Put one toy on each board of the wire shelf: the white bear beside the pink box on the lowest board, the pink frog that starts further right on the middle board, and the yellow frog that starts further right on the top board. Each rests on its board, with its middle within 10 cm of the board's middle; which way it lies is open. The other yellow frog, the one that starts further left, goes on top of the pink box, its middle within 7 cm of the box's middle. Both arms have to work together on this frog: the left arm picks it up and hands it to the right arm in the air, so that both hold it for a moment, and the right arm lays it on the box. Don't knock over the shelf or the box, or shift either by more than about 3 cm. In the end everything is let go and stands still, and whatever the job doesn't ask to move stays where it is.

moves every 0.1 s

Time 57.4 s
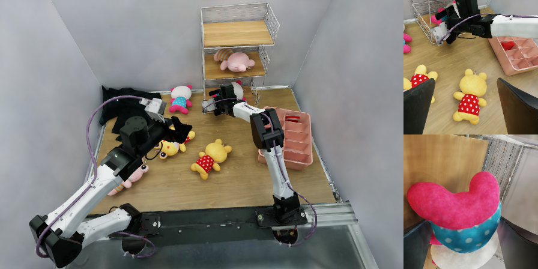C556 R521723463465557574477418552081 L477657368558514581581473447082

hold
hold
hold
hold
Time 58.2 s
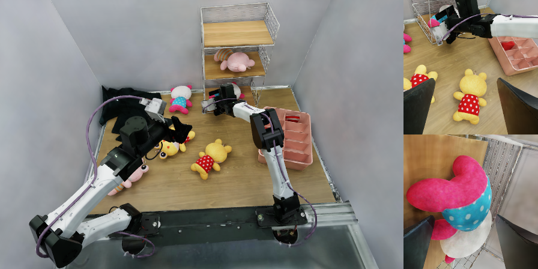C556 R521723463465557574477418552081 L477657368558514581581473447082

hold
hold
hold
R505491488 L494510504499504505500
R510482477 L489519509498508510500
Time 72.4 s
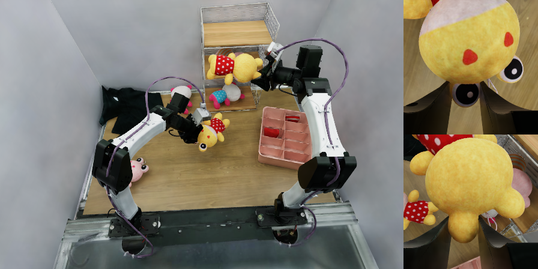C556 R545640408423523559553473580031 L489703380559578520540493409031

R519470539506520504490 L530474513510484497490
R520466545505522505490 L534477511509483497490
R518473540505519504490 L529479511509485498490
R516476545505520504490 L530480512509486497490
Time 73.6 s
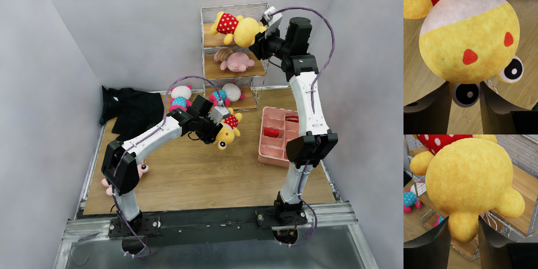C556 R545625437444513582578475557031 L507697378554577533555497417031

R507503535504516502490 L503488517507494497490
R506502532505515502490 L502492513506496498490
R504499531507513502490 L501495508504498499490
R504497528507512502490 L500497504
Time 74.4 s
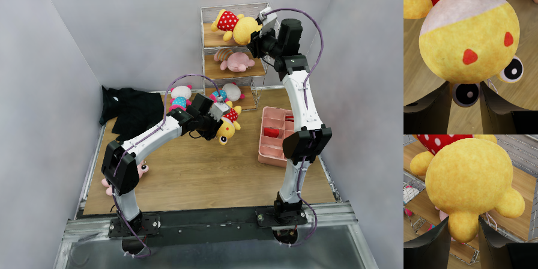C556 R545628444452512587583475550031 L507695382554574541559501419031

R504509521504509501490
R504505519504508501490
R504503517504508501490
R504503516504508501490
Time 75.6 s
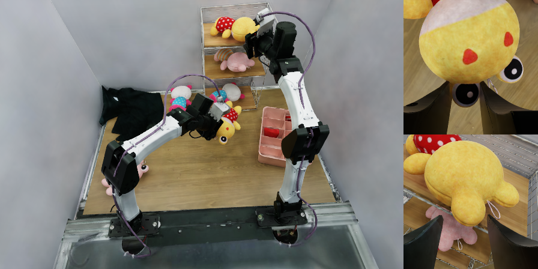C556 R545629449458507591587474542058 L507695382554574541559501419031

R501504501
R500502499
hold
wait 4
R506498485
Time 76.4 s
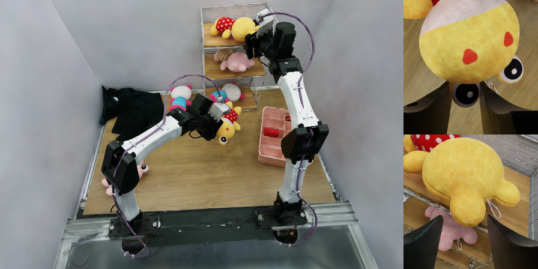C556 R546630449458508591587474542058 L507695382554574540559501419031

R512496471
R513494468
R510494459495502504500
R507496459491505508500
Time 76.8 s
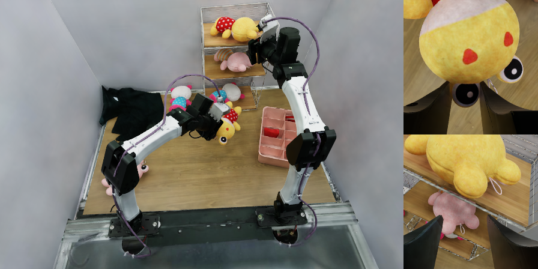C556 R548633442459512590587477543058 L507695382554574540559501419031

R503507458485507511500
R504515460481510513500
R501520462479512513506
R498526464478513514506
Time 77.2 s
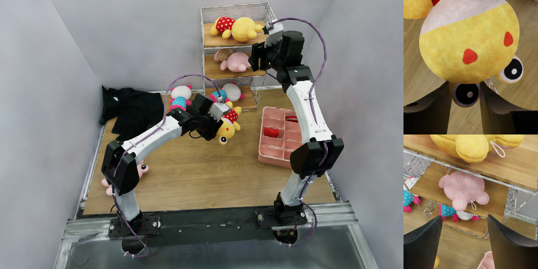C556 R550637432465524591592493538061 L507695382554574540559501419031

R495530465477513514511
R495532466477513514507
R495531469477513513511
R493531470477513513507
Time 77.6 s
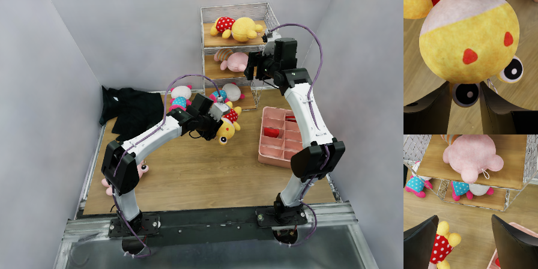C556 R548647424471541586596512527073 L507695382554574540559501419031

R491531472477513513511
R488532474477513513507
R487533476477513513505
R485535479477513512500
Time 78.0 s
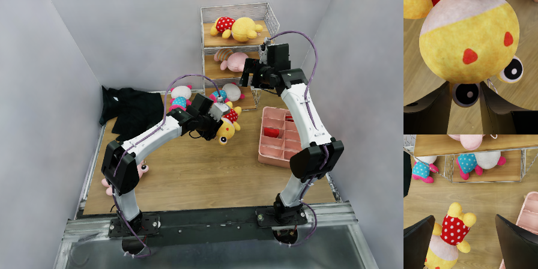C556 R544656416474557578595528512081 L507695382554574540559501419031

R484538482476514512500
R484539483476514511500
R484537483476514511500
R484533483477514511500
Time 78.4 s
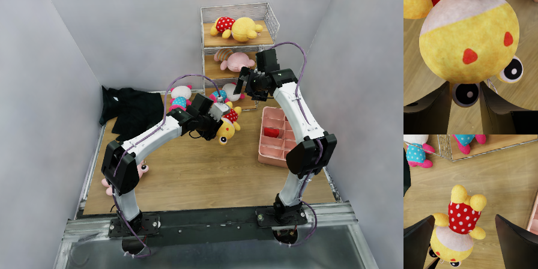C556 R539669412476573565592537492081 L507695382554574540559501419031

R489520487484511508500
R489517489486510507500
R489513490488508507500
R488513490488508507500
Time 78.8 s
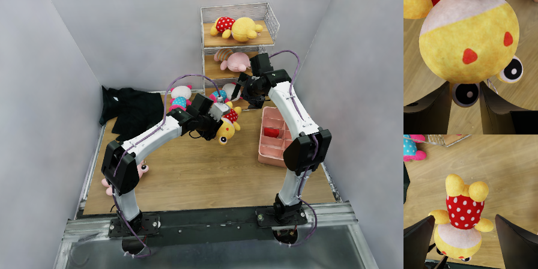C556 R537677409478581555588540476081 L507695382554574540559501419031

R490509492491505505500
R490508493491504505500
R490505493493503505500
R490505494493502505500
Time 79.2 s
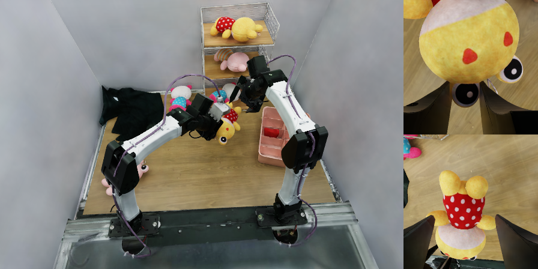C556 R536680407478584549586541468081 L507695382554574540559501419031

R490505494493502505500
R490505494493502505500
R490505494494502504500
R490503494494501504500
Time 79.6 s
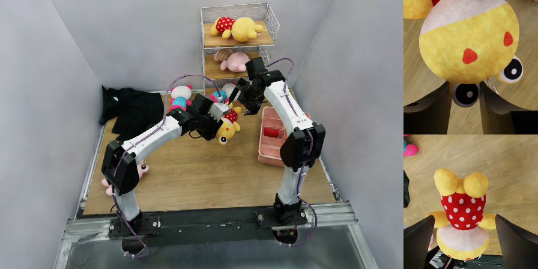C556 R535683406477587545583541463081 L507695382554574540559501419031

R492500494496500503500
R493499495497499503500
R495498496
R495497496
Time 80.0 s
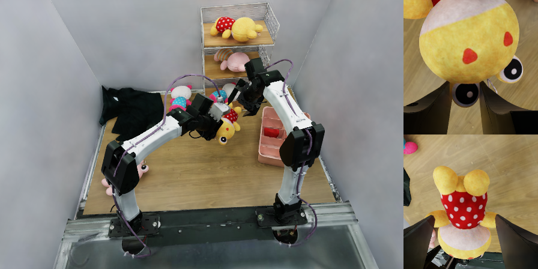C556 R533684406476587542582542461081 L507695382554574540559501419031

R496497497
R496497497
R497497497
R497497498
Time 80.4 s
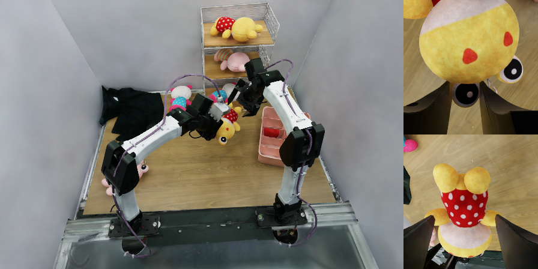C556 R533684405475587541582542461081 L507695382554574540559501419031

R498497499
R499498500
hold
hold
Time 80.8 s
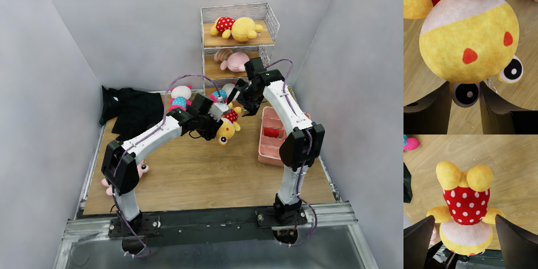C556 R532683405474587541582543461081 L507695382554574540559501419031

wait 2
R495515504500501500500
R490525506501502500500
R489529507
R489530508
R493522512504503501500
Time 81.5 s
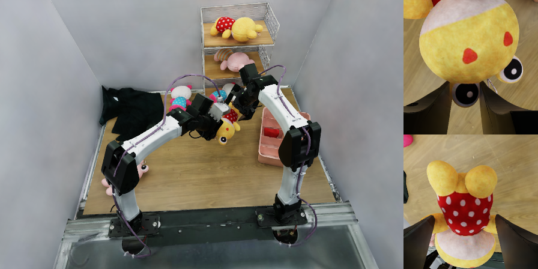C556 R529690405473588540582543461081 L507695382554574540559501419031

R495521513504503501500
R496521511503503500500
R497516509503503500500
R497515508502502499500
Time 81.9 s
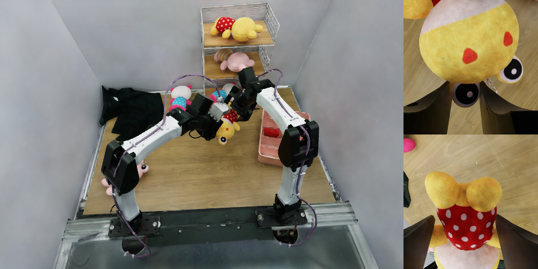C556 R527694407473587542580545460081 L507695382554574540559501419031

R498515507
R499516507
R499517507
R499517506
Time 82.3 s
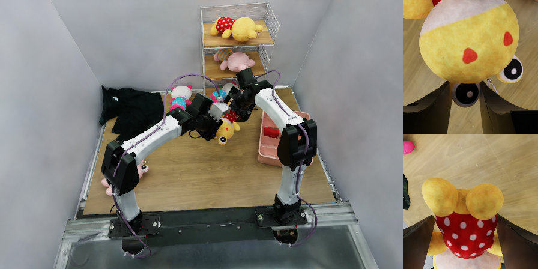C556 R526697408473587542580544460081 L507695382554574540559501419031

R499514505
R500511504
R501509503
R501508502
R501508502
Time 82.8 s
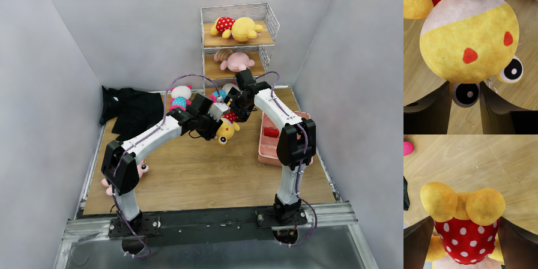C556 R526698409473587542580545460081 L507695382554574540559501419031

R501508502501502499460
R501507502501502499460
R501504501501501499460
R503502501501501499460
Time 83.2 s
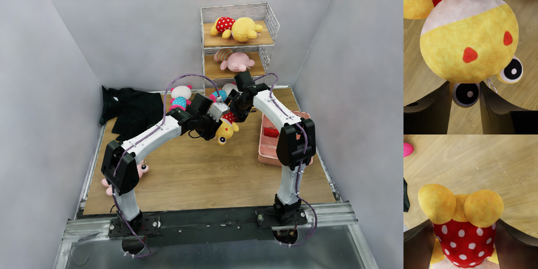C556 R525700409473586543580545460069 L506695382553575540559501420031

R504501500500501499460 L502499501
R504500500500501499460 L502499500
R504500500 L502499500
R504500500 L502499500
R504500500 L502499500
R504500500 L502499500
R504500500 L502499500
R504500499 L502499500
R503500499
R502500499
R502500499
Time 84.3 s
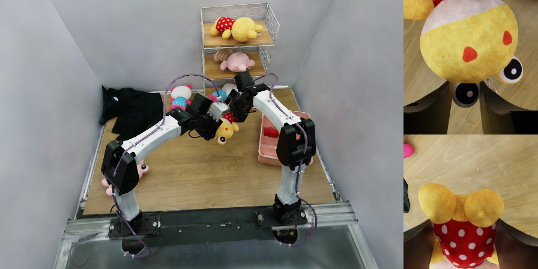C556 R525700409473586543580545460069 L506695382553574540560501420031

R502500498
R501500498
hold
R500501498
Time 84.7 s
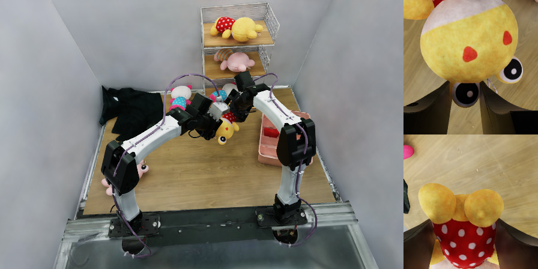C556 R526700409474586544580545460069 L507695382554574540560500420031

R500501498
hold
R500501498
R500501498
hold
R500501498
hold
L499500500500500500532
L499500500500500500532
L491489494500500500530
R495495502502499502490 L479483488498499502500
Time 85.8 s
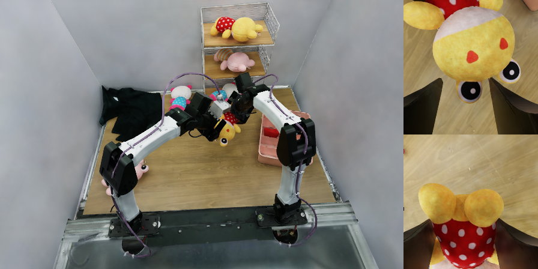C556 R527702408477588541581541457069 L508690382557569543558502419062

R494493505503498503490 L477492488495498504500
R494493506503498503490 L468495485493498506500
R495493506503499503490 L462499483491498507500
R495493506503499503490 L457500482490499508500
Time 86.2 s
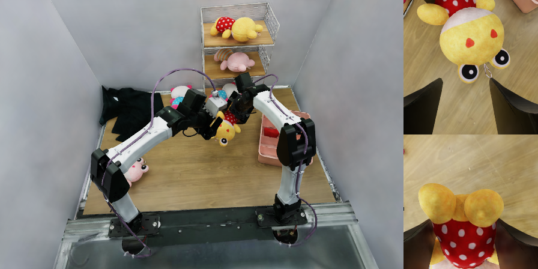C556 R527702408477588541581541458069 L504681379560567545558503418062

R509493507504497502490 L449499482491498508521
R524493507504495501490 L445501482491498508521
R528494506504494500490 L453511483490498509515
R537495503504493499490 L467521486488499509500
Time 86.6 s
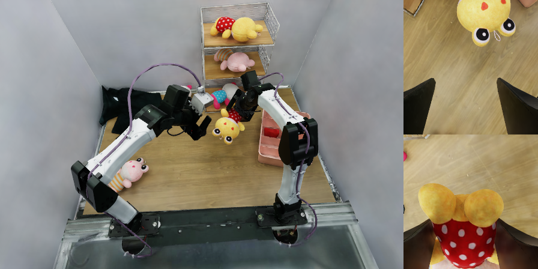C556 R534701411475587543581543460069 L493671375560564548559505419082

R537495499504491499490 L480529490487499509500
R540495497504489498490 L486534492487499509500
R527495496504491499490 L487533494487498509500
R530496496504491499490 L487532495488498509500
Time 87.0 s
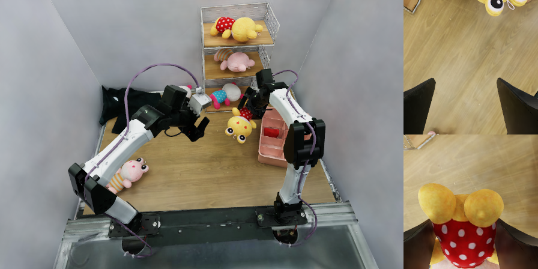C556 R546701413474586545583543465069 L491672374560566546558505419082

R532497494504490499490 L488530496488498508500
R537497495504489499490 L489529497489498508500
R528496495504491499490 L492525497491499507500
R530497495504491499490 L495517496494499505500
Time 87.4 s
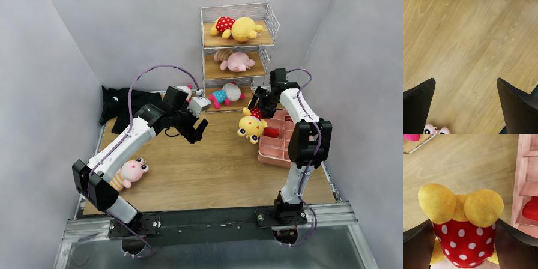C556 R558701414473584546586543471069 L489678373555573541559501419082

R530497494504490499490 L497507496497500502500
R535498494505489500490 L499499498
R528498494503491500490 L500497500
R530500494503491500490 L501496501
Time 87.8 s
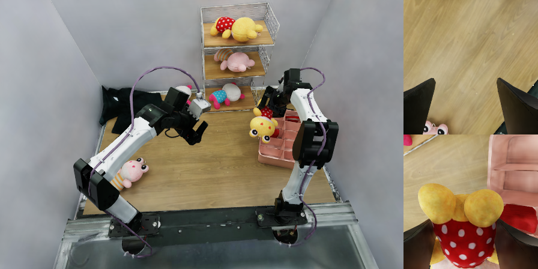C556 R570700414472583549587543478069 L488680372554575539559500419082

R529502494503490500490 L501496501
R533503494504488500490 L501496501
R525504495503491500490 L501496501
R528508496502491500490 L501497501
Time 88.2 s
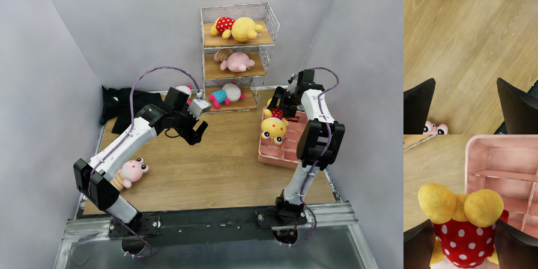C556 R581700414470581551589542485069 L488680372554575539559500419082

R526511497502489501490 L501497501
R527513498502488501490 L501496501
R522510498501490502490 L501497501
R518510497501492501490 L501497501
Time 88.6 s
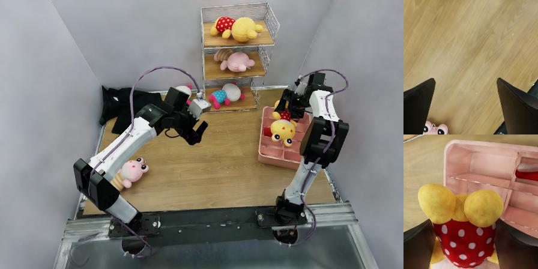C556 R591704414468580551591542491069 L488680372554575539559500419082

R511509498501492502490 L501497501
R507510498501492502490 L501497501
R506511499501493503490 L501497501
R505509499500495503490 L501497501
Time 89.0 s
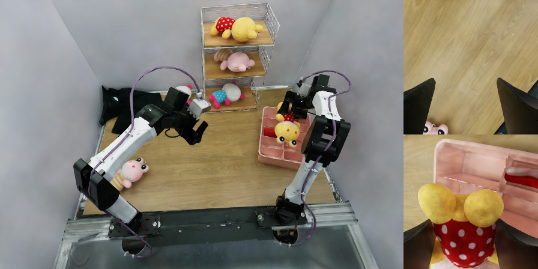C556 R594706414466579551591541497069 L488680373554574539559500419082

R503509499500496503490 L500497500
R501509500500496503490 L500497500
R499510500500496503490 L500498500
R499512500500497503490
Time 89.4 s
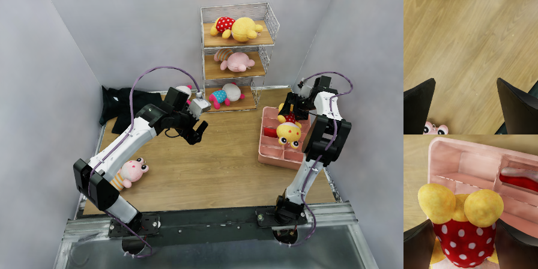C556 R596708413465579550591541499069 L488680373554574540559500419082

R500513500500498503490
R498512500500498503490
R496512498499498504490
R495511497498498504490
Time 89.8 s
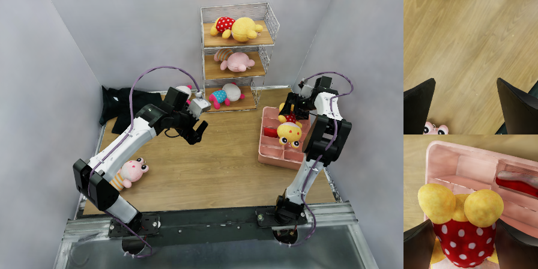C556 R597708414466578552592540500069 L488679373554574540559500419082

R495511497498498504490
R495511497497498504514
R495511496497498504513
R495510496497499504513
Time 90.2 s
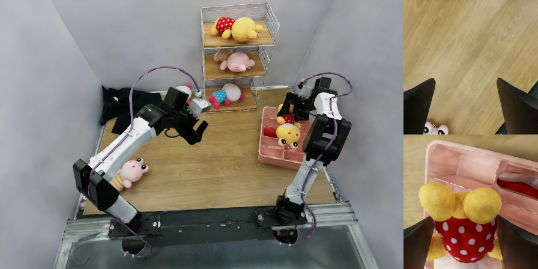C556 R596710414464578551591542501080 L488679373554574540559500419082

R497506496498499503500
R498503497
R499501498
R499501498
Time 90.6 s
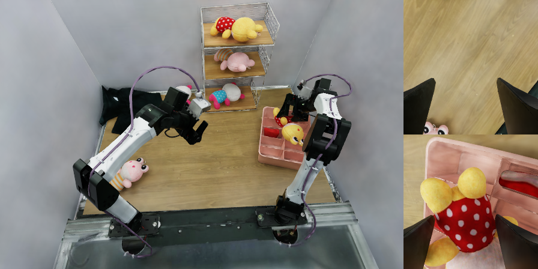C556 R596710414462578550590543501081 L488679373554574540559500419082

R499501498
R499501498
hold
hold
